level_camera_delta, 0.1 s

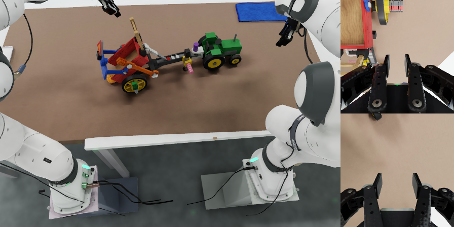R 464 731 710, -6 98 17, 39 -13 91, 53. L -210 643 768, 41 90 14, -30 -1 95, 28. Camera 914, 0 90 44, 100 0 0

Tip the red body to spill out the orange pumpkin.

R500500500500500500501 L503500501500500499501
